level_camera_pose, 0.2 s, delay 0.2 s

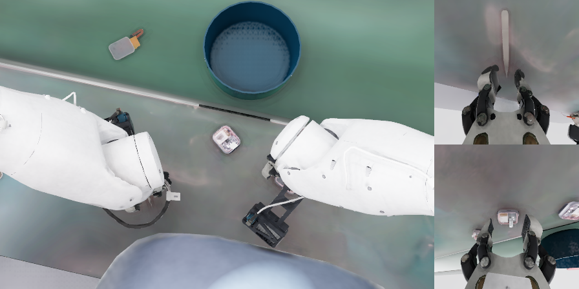R 131 959 132, 0 100 0, -77 0 64, 65. L -126 952 109, 0 100 0, 94 0 33, 31. Camera 983, 0 98 20, 100 0 0
R533740283500600500423500564065 L469738277500600500594500533031

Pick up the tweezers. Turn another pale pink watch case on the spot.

R533742283499600500423500564046 L468742278500600501594500533000
